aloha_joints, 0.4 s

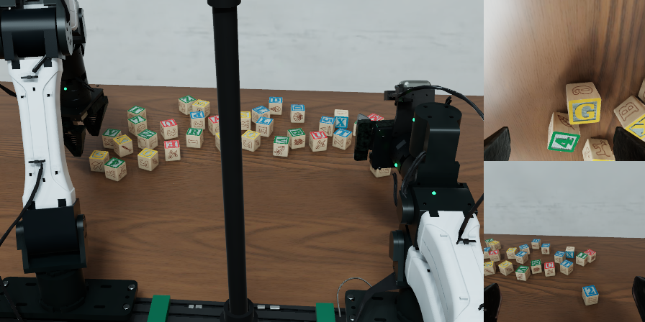R joints 1 1 2 -3 -8 0, 240 -221 219, 99 15 -3, 15 -99 2, 94. L joints 11 115 86 -59 3 -67, 375 320 76, 2 -6 -100, 98 -18 3, 73. Camera -615 -44 695, 83 5 -55, 7 -100 0
[0.189, 2.014, 1.503, -1.038, 0.061, -1.169, 0.77, 0.024, 0.022, 0.039, -0.045, -0.143, -0.003, 1.00]

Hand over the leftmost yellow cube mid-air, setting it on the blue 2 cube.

[0.224, 2.146, 1.688, -1.154, 0.145, -1.225, 0.76, 0.024, 0.022, 0.039, -0.045, -0.143, -0.003, 1.00]
